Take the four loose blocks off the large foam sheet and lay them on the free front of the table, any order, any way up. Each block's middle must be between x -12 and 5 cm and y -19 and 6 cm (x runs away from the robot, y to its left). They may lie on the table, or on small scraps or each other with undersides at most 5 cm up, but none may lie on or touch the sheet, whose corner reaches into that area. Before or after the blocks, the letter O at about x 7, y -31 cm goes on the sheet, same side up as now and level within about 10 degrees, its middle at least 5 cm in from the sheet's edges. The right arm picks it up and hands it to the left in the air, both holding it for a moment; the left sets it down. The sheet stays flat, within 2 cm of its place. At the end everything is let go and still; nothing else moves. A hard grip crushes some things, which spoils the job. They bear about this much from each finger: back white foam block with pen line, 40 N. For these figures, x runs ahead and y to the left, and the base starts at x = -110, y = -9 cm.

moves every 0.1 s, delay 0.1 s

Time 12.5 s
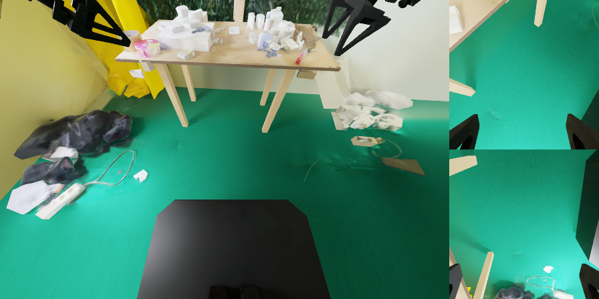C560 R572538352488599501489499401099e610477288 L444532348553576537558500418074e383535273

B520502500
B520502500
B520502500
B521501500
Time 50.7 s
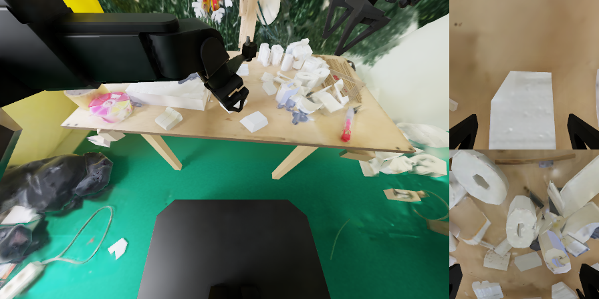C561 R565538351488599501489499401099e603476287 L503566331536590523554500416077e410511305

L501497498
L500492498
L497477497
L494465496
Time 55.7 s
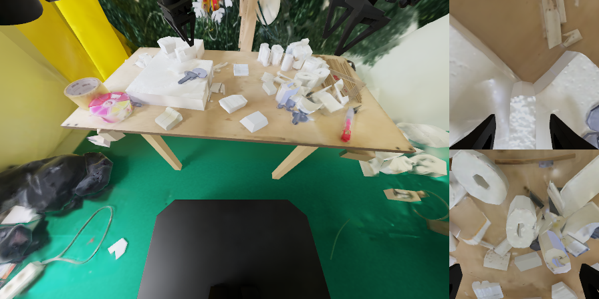C561 R565538351488599501489499401099e603476287 L466548384516598511556500417046e431490309

L501520501
L500513500499500500495
L500509499499500500495
L499506499499500500492
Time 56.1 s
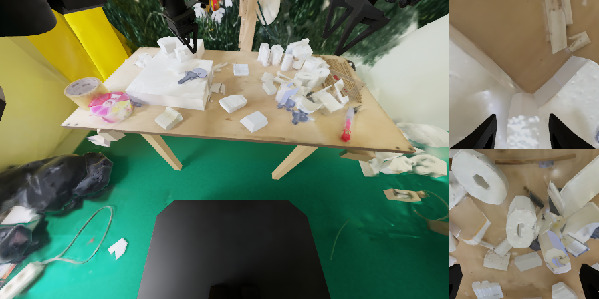C561 R565538351488599501489499401099e603476287 L467553385516598511556500417042e432493310

L499506499499500501492
L499506499499500501492
L499506499499500500492
L500505499499500500492
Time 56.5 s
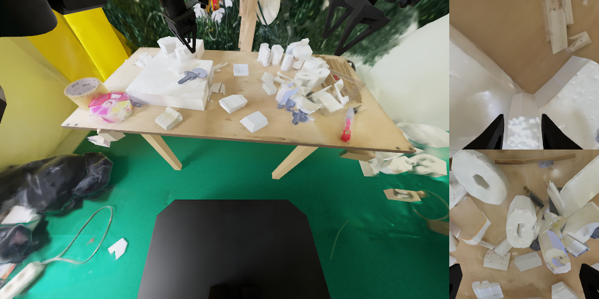C561 R565538351488599501489499401099e603476287 L467553385516598511556500417030e432493310

L499503499499500500492
L500500500500500500492
L500500500500500500492
L501500500500500500492
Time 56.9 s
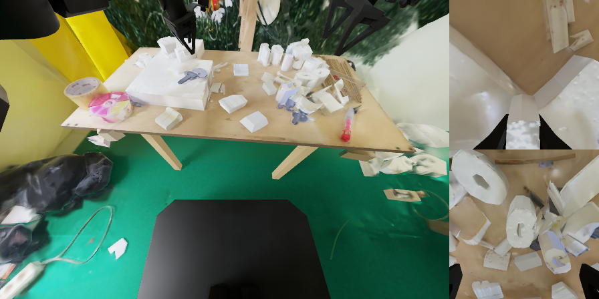C561 R565538351488599501489499401099e603476287 L467555385516598510556499417021e432494310

L500500500500500500492
L500500500500500500495
L500500500500500500495
L500494499500500500506
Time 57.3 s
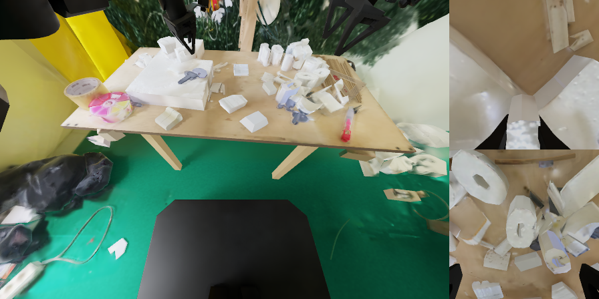C561 R565538351488599501489499401099e603476287 L467555385516598510556499417020e432493310

L501489498
L501476497
L501464497
L502469500
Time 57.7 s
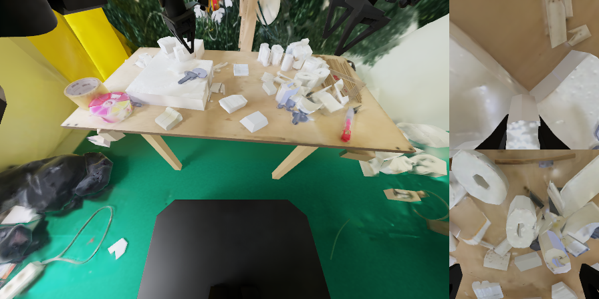C561 R565538351488599501489499401099e603476287 L466552384514599509556499417020e432492310

L502483501
L500496500
L500498499
L500498499
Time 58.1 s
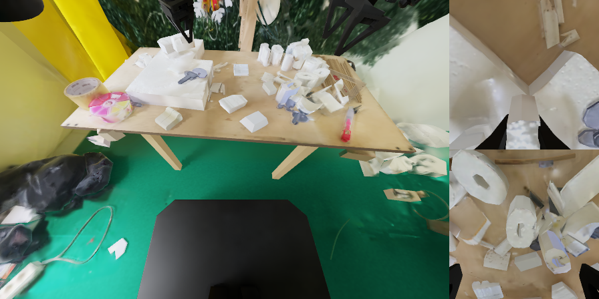C561 R565538351488599501489499401099e603476287 L467546384515598511556501417020e432489309

L500498499
L501498499
L501498499
L501498500
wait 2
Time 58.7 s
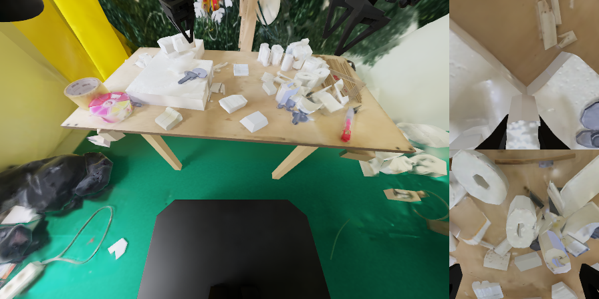C561 R565538351488599501489499401099e603476287 L467546384515598510556500417020e431489308

hold
L502499493
L504500487
L507499474
L509499466
L510501464500504502500
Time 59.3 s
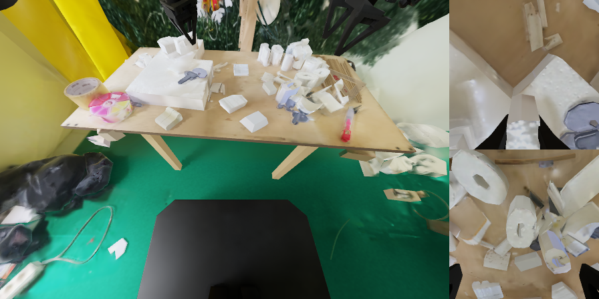C561 R565538351488599501489499401099e603476287 L471545378518598511558499419020e427486306

L511505462499504502500
L511506462499503502500
L511504460500503502500
L506502474500503502500
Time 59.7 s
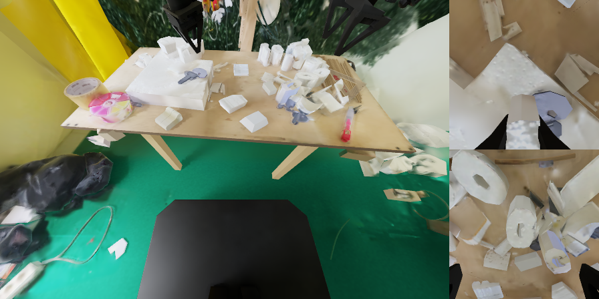C561 R565538351488599501489499401099e603476287 L476546365518598510557498418020e420481301

L506503473500503502500e488497493
L506504471e487498493
L512503461
L509500473500503500500
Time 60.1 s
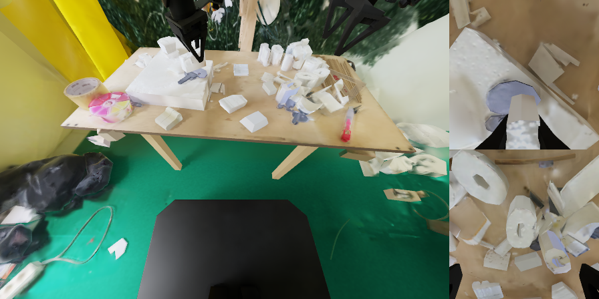C561 R565538351488599501489499401099e603476287 L479548354516598510557499418020e415480298

L509498474500503500500
L509499472
L512499462
L509499473501503501500
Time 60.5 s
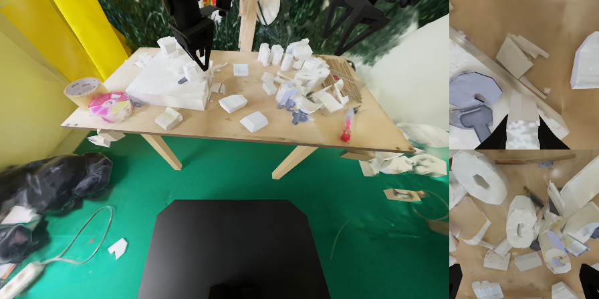C561 R565538351488599501489499401099e603476287 L483548344516598510557499418020e414477296

L508500474501503501500
L509500472e495500497
L513500461e495500498
L509501473499503499500
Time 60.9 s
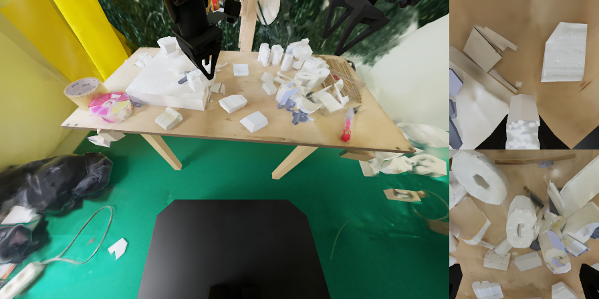C561 R565538351488599501489499401099e603476287 L487548333515598511556501417020e413476295

L508505473499503500500
L509505472
L512505464499503500500
L511511469500504501500
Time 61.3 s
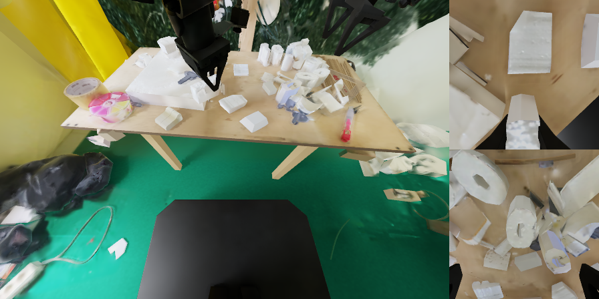C561 R565538351488599501489499401099e603476287 L490549323516598510557499418020e413476295

L511516475501503501500e508510510
L507526482500503501500e506518514
L505534488498503500500
L501529495
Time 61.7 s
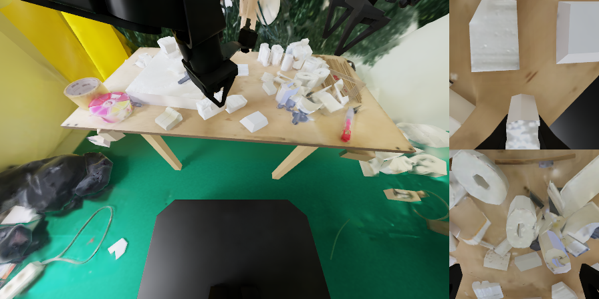C561 R565538351488599501489499401099e603476287 L493555315517598511555500417020e414479297

L500523497
L499516498
L499514498
L500510498500501501530
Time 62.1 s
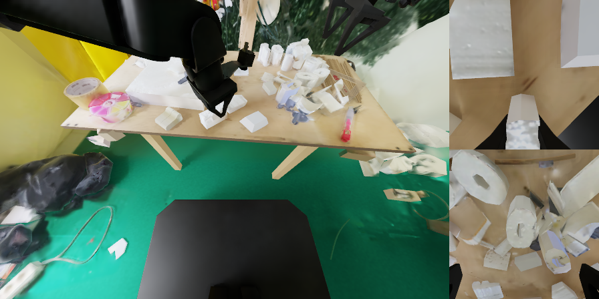C561 R565538351488599501489499401099e603476287 L494562315517598510555499416020e416483300

L500507498500501501530
L500505498500501501520
L500505498
L500504498
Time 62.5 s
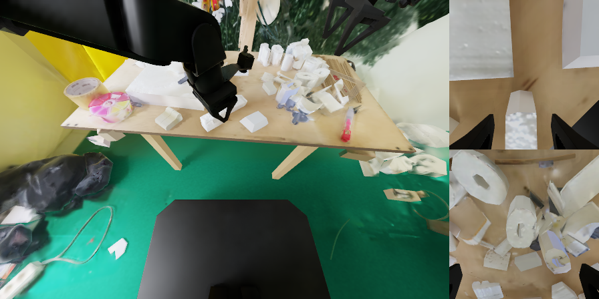C561 R565538351488599501489499401099e603476287 L494563315518598510555499416048e416484301

L500505498
L500504498
L499496499
L498488499
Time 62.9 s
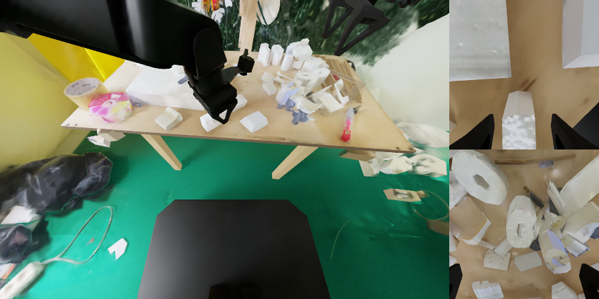C561 R565538351488599501489499401099e603476287 L494564314517598510554499416048e416484301

L495473498
L493459499
L488455508503499497500e474487479
L483460516504498496500e469495479
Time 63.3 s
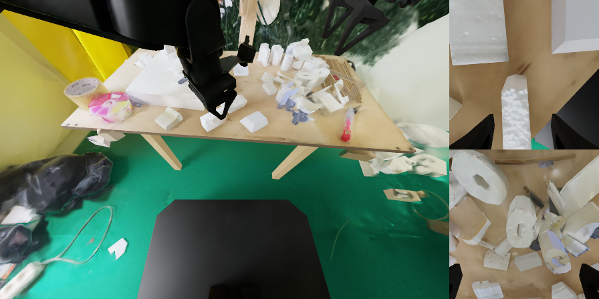C561 R565538351488599501489499401099e603476287 L492556312515599508553499415048e413480297

L478474526504497495505
L476482534504496495505
L476485535504495495500
L475488536504495495500
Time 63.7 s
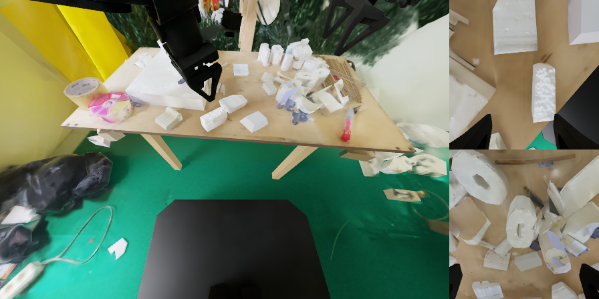C561 R565538351488599501489499401099e603476287 L485548320520597511552499415052e404481291

L474490536503495495500
L471493538503494495500
L477496528502495497500
L477497527501495497507
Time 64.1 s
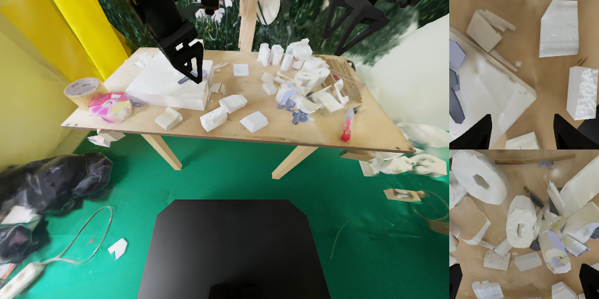C561 R565538351488599501489499401099e603476287 L477545331525595516554500416052e397483288

L476495530503497496507
L469495537503494495505
L475496528502494496500e488512495
L477495528502495496500e491512497
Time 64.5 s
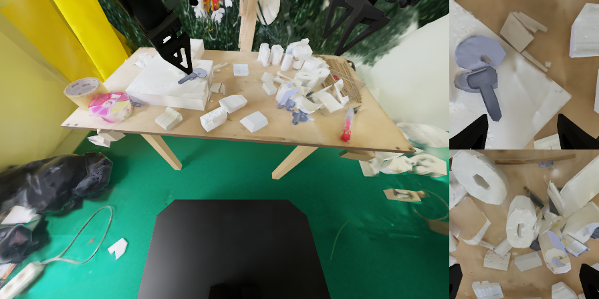C561 R565538351488599501489499401099e603476287 L470544341528594519555500416059e394486286

L477494529502497495500
L469491538504495495500
L475491530503494496500
L475493528503494496507
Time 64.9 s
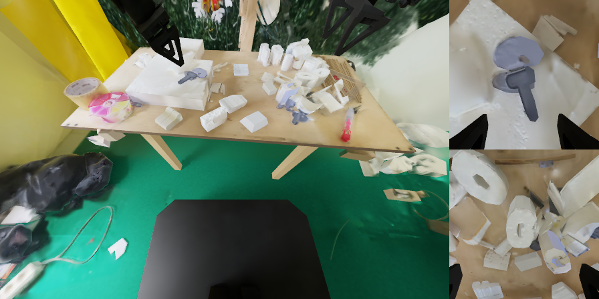C561 R565538351488599501489499401099e603476287 L463544350532592521556500417059e392489286

L475492529503497495507
L468492536503495495500
L473493529503494496500
L475493528503495496500e498511502
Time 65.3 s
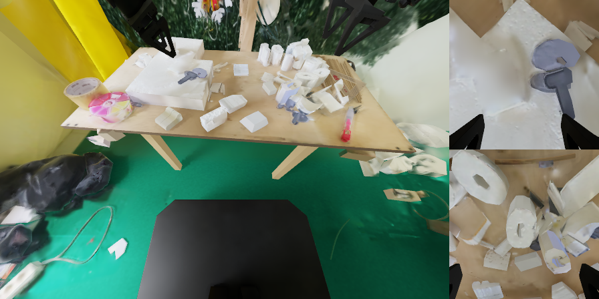C561 R565538351488599501489499401099e603476287 L456543360536590525557500418065e392492287

L476492529503497496500e500512505
L471494535503495495500
L477493528502495496500
L483492524502496497507
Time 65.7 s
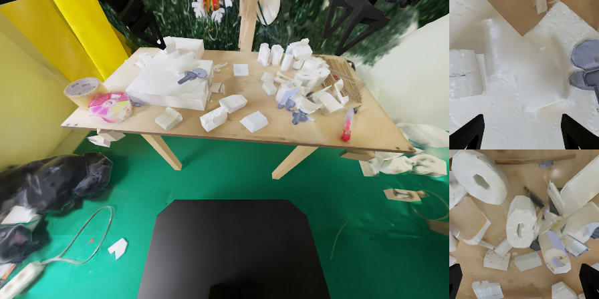C561 R565538351488599501489499401099e603476287 L447542369539588528559500419065e392495288

L486493520502498497507
L485494519502497497500
L486495516502497497500
L490495514502498497500
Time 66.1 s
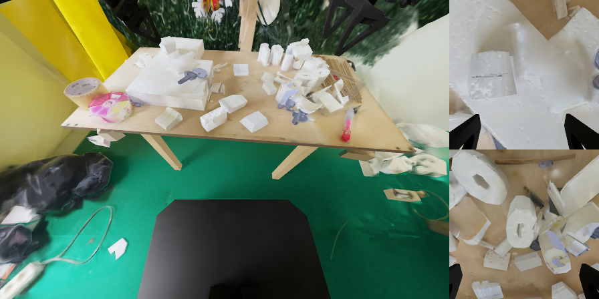C561 R565538351488599501489499401099e603476287 L443541376541586530560500420071e394496291

L492495512501498498500
L493496510
L493495509501498498500
L493495509502498498500
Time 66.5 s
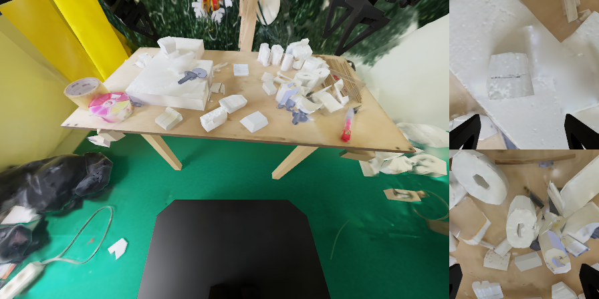C561 R565538351488599501489499401099e603476287 L440540379542585532561500420071e396496292

L493496509
L496495506
L497496504
L498496502
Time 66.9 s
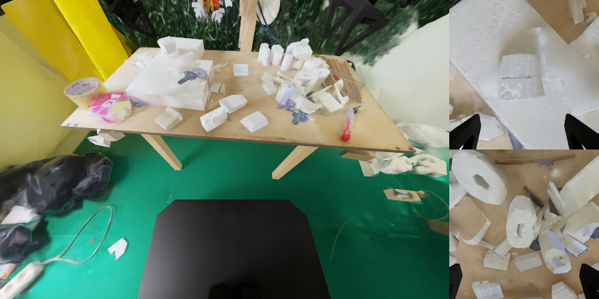C561 R565538351488599501489499401099e603476287 L439540381542585533561500421071e397497293

L498496502
L498496502
L499497502
hold
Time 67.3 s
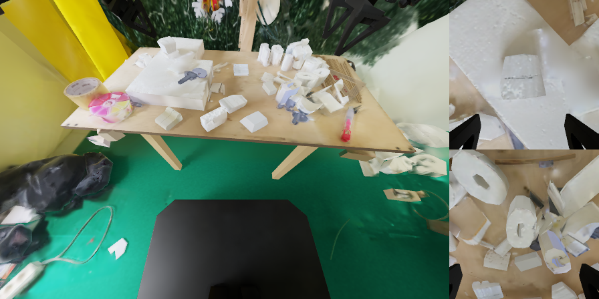C561 R565538351488599501489499401099e603476287 L438539382543584533562500421071e396497293

hold
hold
hold
L504507503
L508513505500500499500
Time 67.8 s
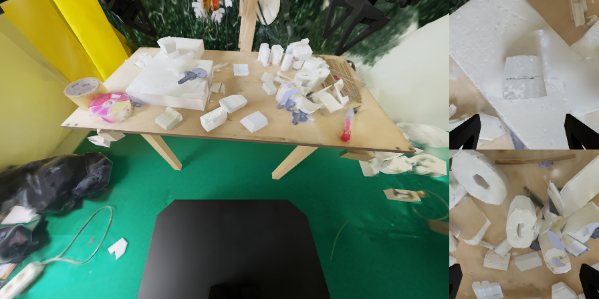C561 R565538351488599501489499401099e603476287 L438539382543584534562500421071e397497294

L512523508
L513527509
L512526509
L510524508
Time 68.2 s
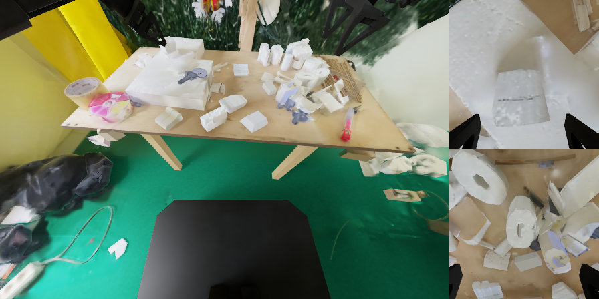C561 R565538351488599501489499401099e603476287 L444547385544583534561500421071e400500297

L505518507
L503514505
L500508503499499501495
L498505501499499501495
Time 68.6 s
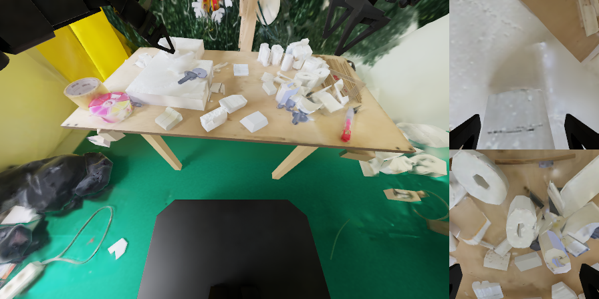C561 R565538351488599501489499401099e603476287 L447553387545583534561499421071e403503300

L498502500500499500492
L498502500500499500492
L498503499499500501492
L497503499499500501492
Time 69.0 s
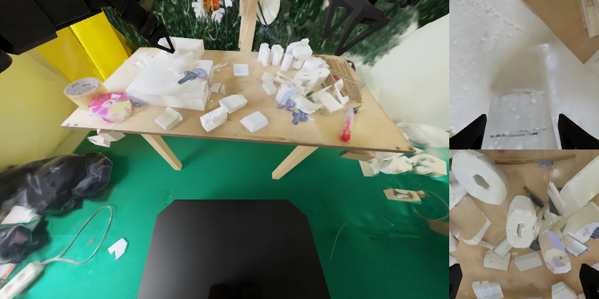C561 R565538351488599501489499401099e603476287 L447553388544583534562499421059e404503300

L498502499500500500492
L498501500500500500492
L498501499500500500492
L499501499500500500492
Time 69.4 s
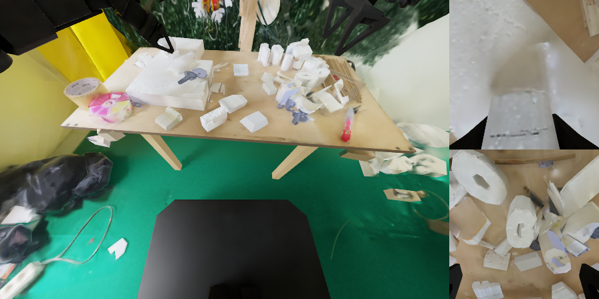C561 R565538351488599501489499401099e603476287 L447553388544583534562499421048e404503300

L499500499500500500492
L500500500500500500492
L500500500500500500495
L500500500500500500495
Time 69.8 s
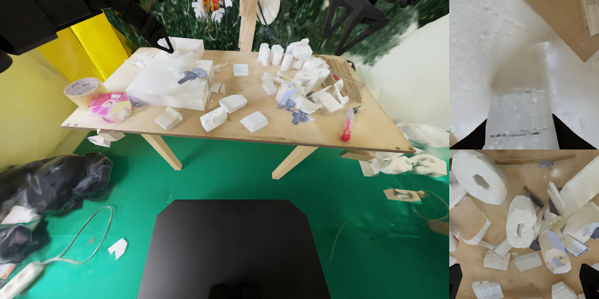C561 R565538351488599501489499401099e603476287 L447553388544583534562499421045e404503300

L499495499500500500506
L499489497
L499476497
L499465497
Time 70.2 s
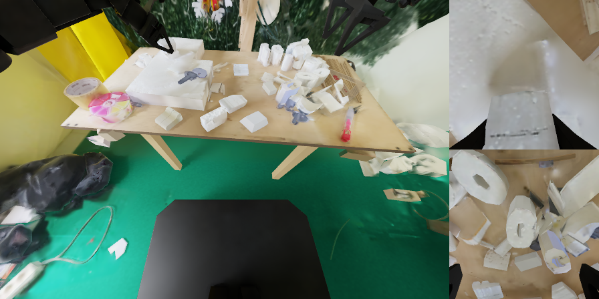C561 R565538351488599501489499401099e603476287 L447553387544584532561498421045e404503300

L498469500e495492495
L498481501e495498496
L499493500
hold
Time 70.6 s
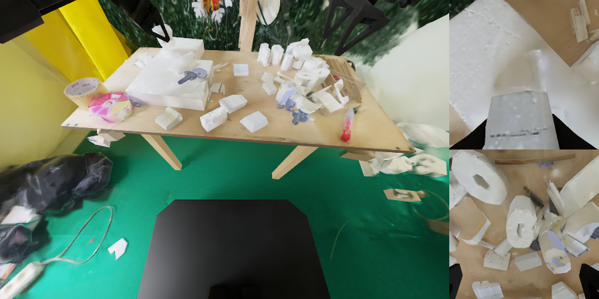C561 R565538351488599501489499401099e603476287 L447545387544584533561499421045e403500299

L499497500
L498496500
L498497500
L499498500
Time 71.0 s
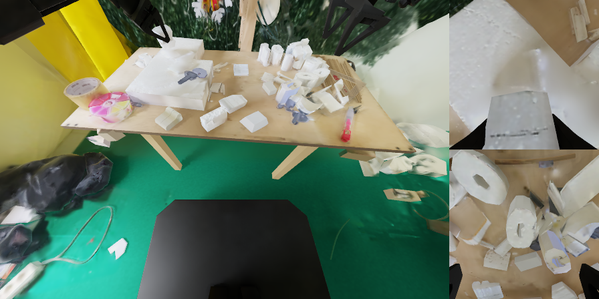C561 R565538351488599501489499401099e603476287 L447545386544583533561499421045e402501299

L500498500
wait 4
L505499495
L510499490
L519500480
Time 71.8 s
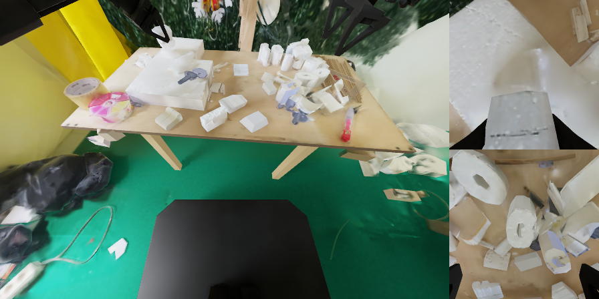C561 R565538351488599501489499401099e603476287 L447545386544583534563499422045e401501298

L527500474
L529499472500503501500
L530498471500504501500
L529499470
